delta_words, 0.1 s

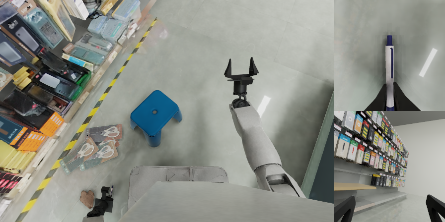R 338 630 474, -7 -54 84, 99 -14 -1, 89. L -354 1139 -155, 5 94 34, 99 0 -13, 8. Base. Camera 1156, 0 94 34, 100 0 0

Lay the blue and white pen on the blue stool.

R right 0 tipaway 0 L left 7 up 13 away 13 tipaway 1 cw 1 tipleft 1 close 7 B500500500
